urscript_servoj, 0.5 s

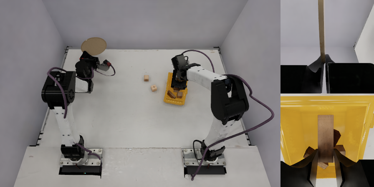R joints 17 109 72 -31 13 30, 384 -205 57, 40 -9 -91, -19 -98 2, 30. L joints 0 123 57 67 2 94, 562 340 159, 100 -1 -2, -2 0 -100, 5. Camera -115 15 870, 49 0 -87, 0 -100 0
servoj([0.2881, 1.9045, 1.2550, -0.5451, 0.2269, 0.5226]) # right
rq_move(173) # right
servoj([0.0015, 2.1483, 0.9884, 1.1704, 0.0280, 1.6450]) # left
rq_move(242) # left

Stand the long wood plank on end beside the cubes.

servoj([0.3508, 1.8763, 1.6557, -0.9804, 0.2860, 0.3236]) # right
rq_move(207) # right
rq_move(255) # left
